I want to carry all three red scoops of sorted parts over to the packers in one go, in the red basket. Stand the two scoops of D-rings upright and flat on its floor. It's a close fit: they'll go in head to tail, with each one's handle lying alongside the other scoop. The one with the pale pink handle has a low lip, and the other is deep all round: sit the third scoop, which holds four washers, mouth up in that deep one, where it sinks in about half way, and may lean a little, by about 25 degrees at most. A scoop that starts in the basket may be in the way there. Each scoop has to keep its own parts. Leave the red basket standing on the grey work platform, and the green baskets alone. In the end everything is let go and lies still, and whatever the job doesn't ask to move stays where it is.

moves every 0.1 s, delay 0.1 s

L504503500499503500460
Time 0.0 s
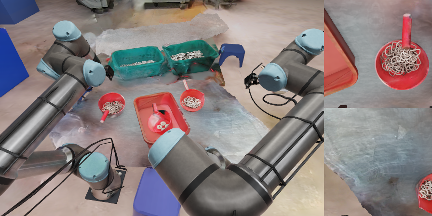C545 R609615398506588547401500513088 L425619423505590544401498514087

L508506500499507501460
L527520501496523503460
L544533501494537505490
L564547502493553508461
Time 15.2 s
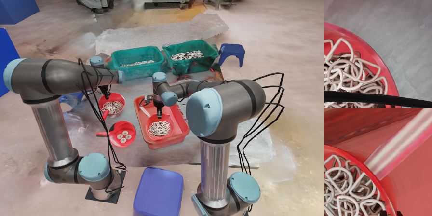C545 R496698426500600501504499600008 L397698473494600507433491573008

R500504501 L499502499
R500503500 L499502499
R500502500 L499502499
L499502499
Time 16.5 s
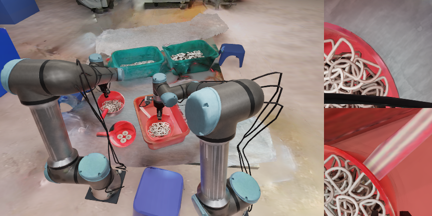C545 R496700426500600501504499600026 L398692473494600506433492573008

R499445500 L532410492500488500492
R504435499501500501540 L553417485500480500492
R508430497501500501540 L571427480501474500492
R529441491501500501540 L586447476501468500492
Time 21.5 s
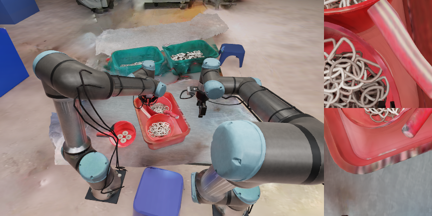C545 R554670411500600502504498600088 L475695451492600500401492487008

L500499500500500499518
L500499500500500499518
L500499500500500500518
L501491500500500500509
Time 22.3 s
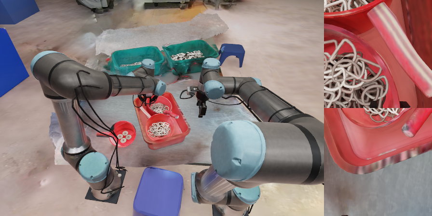C545 R554670411500600502504498600088 L475692451493600500401493487025

L498433493500507501510
L481448475500522502500
L465462460500536503500
L447477442501551504500
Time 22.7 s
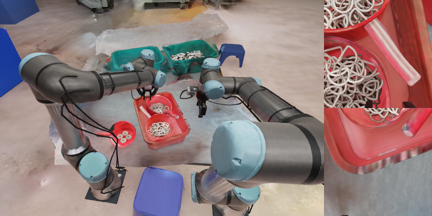C545 R554670411500600502504498600088 L474677449492600500400492494035

L434489430501562505500
L427496422502569505500
L423499419502573505500
L423508420503573505500
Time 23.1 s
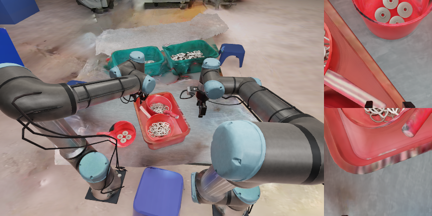C545 R554670411500600502504498600088 L460673433491599506409489541035

L424515423504572505500
L436525437504560504500
L447533450503550503500
L463531468502533502500
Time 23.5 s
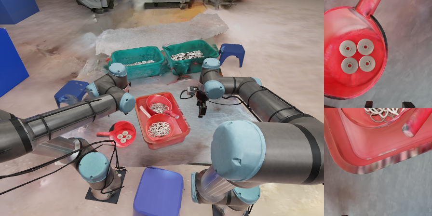C545 R554670411500600502504498600088 L442675415493599513447485584035

L477526481501521501500
L487517490501511501500
L493510496501506500500
L497505498
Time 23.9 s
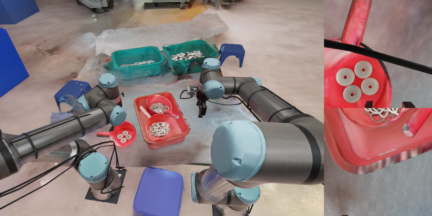C545 R554670411500600502504498600088 L435682409495599516467483593035

L498503500
hold
hold
hold
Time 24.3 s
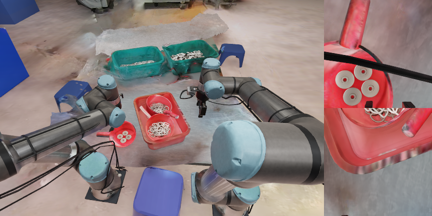C545 R554670411500600502504498600088 L435683409495598517469483593035

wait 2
L500503500
L499507501
L498521504500499501500
L498533506
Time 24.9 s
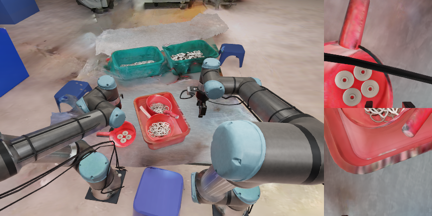C545 R554670411500600502504498600088 L435683409495598517469482593035

L497541508
L497546508
L497540507
L497533505
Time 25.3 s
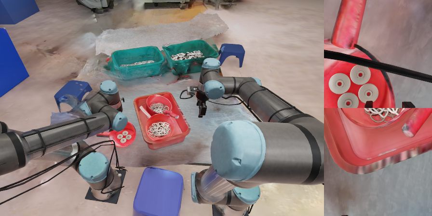C545 R554670411500600502504498600088 L434692411495598517469482593035

L498522503500500501464
L499514502500500501464
L499507501500500501464
L500504501
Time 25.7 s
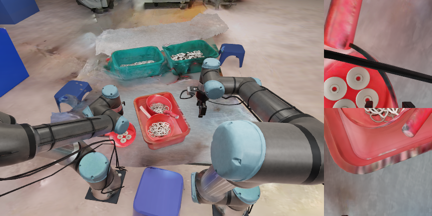C545 R554670411500600502504498600088 L433698412494598517469482593029

L500502500500500500477
L500501500500500500491
L500500500500500500492
L500500500500500500492
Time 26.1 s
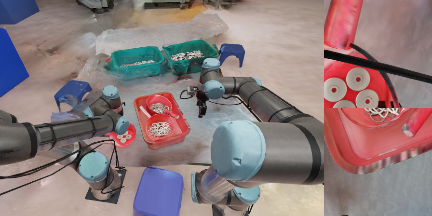C545 R554670411500600502504498600088 L433699412494598517469482593008

hold
L500497500
L500495500
L500480500
L500465500
L501444501
L501428501
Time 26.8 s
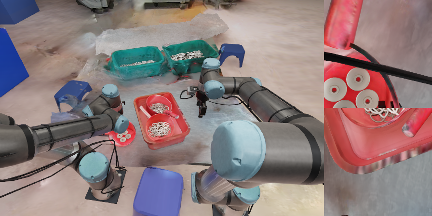C545 R554670411500600502504498600088 L433696412494598517469482593008

L502417502500499500492
L504410503500497500492
L513416512499489500492
L522423521499482500492
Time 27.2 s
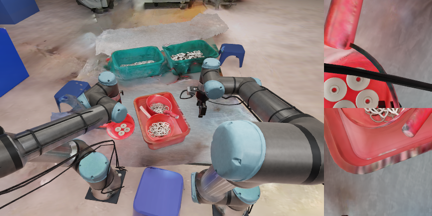C545 R554670411500600502504498600088 L434678412493598517468482593008

L536444534498470501492
L549462545498461501492
L559478553497453501492
L567489558497448501492
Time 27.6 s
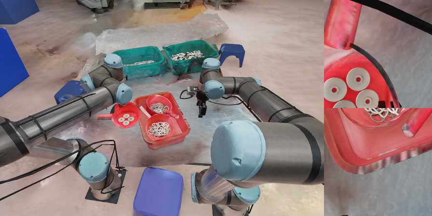C545 R554670411500600502504498600088 L441663419490599513448483584008

L572495559496445501492
L575499560496444500492
L577500559496444500492
L579501558496443499492
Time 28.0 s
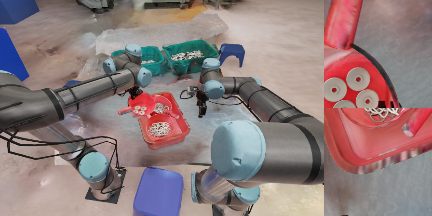C545 R554670411500600502504498600088 L458661433485599504417485554008

L576501554496446499492
L574501550496449499492
L561501540497458499492
L549500531497467499492
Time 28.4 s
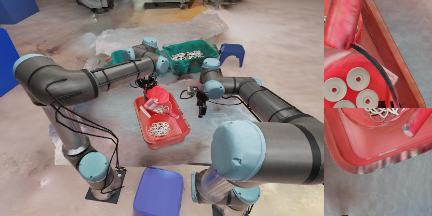C545 R554670411500600502504498600088 L476661447486599494402487512008

L532500520498478499492
L520499512499487499492
L511499507500493499492
L506499504500497500492
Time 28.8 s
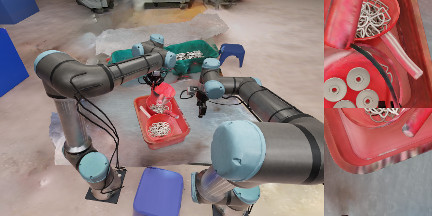C545 R554670411500600502504498600088 L485662453489599490401488491008

L503498502
L502498501
hold
hold
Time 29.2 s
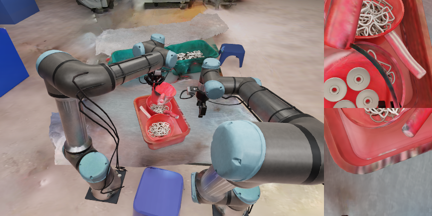C545 R554670411500600502504498600088 L486661453489599490401488489008

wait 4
L498502500
L498504500500500499492
L495512499
L492520499
L489529499
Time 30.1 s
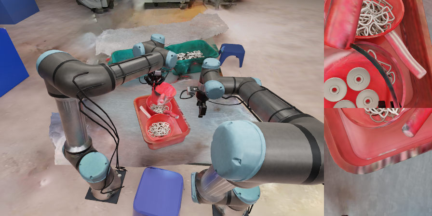C545 R554670411500600502504498600088 L486662453489599490401488489008

L486537499
L485541499
L485543498
L486540498
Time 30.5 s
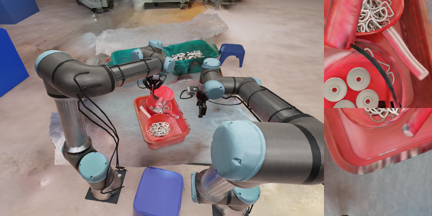C545 R554670411500600502504498600088 L483670453490599490401489489008

L488537499
L490529499
L492523499
L494515499
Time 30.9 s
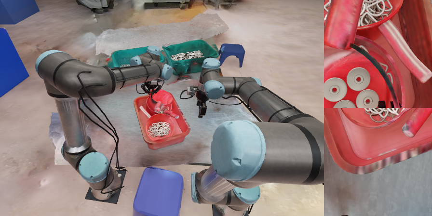C545 R554670411500600502504498600088 L480678453490599490401489489008

L496510500
L498506500
L498504500
L499503500
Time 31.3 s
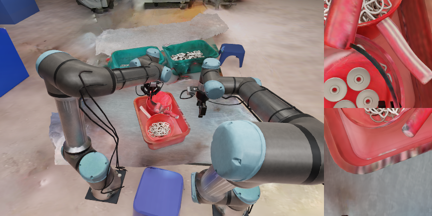C545 R554670411500600502504498600088 L480681453490599490401489489008

L499502500
hold
hold
hold
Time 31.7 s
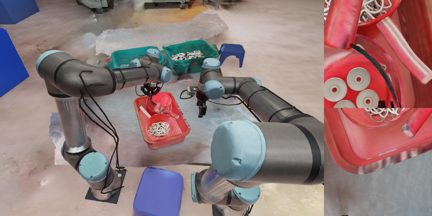C545 R554670411500600502504498600088 L479682453490599490401489489008

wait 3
L500500500500499500518
L500500500500499500518
L500499500500499500518
L500499500500500500518
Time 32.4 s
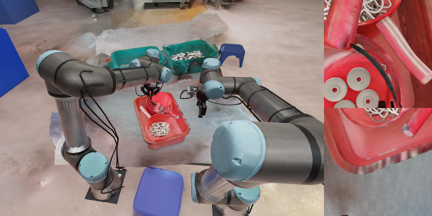C545 R554670411500600502504498600088 L479682453490599490401488489012

L501493500500500499509
L502486501
L504468503
L505450505
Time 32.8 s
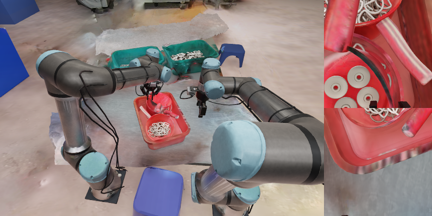C545 R554670411500600502504498600088 L479681453490599489401489488026

L506441506500500500540
L506436506500500500540
L505442505500500500540
L504450503500500500540
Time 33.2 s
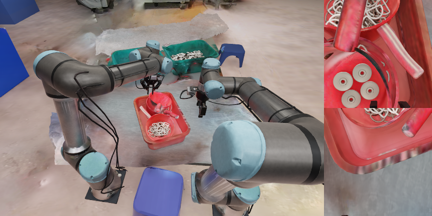C545 R554670411500600502504498600088 L480668454490599489401489488032

L503458502500500500540
L502465501501500500535
L501473501501500500522
L501480500501501500522
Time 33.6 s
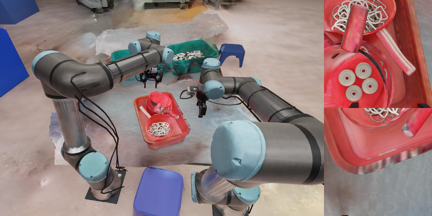C545 R554670411500600502504498600088 L481658455490599489401489488070

L500487500500501500512
L500492500
L500495500
L500497500
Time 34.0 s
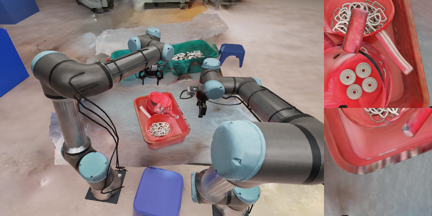C545 R554670411500600502504498600088 L481655455490599489401488488087

L501498500
hold
hold
hold
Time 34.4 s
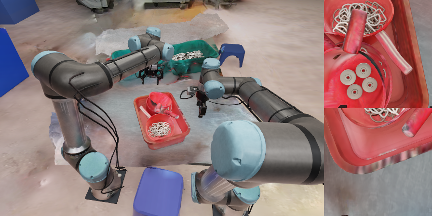C545 R554670411500600502504498600088 L481654455490599489401488489087

hold
hold
hold
hold
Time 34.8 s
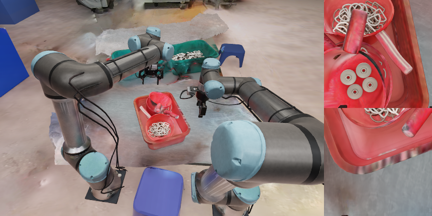C545 R554670411500600502504498600088 L481654455490599489401489489087

hold
hold
hold
hold
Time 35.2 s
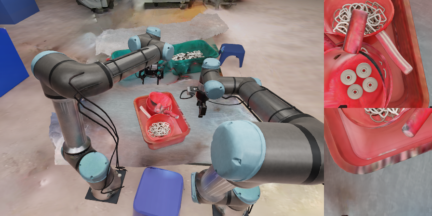C545 R554670411500600502504498600088 L481654455490599489401489489087

hold
hold
hold
hold
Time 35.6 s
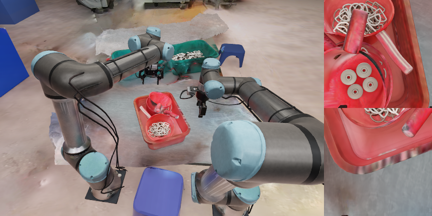C545 R554670411500600502504498600088 L481654455490599489401489489087

done
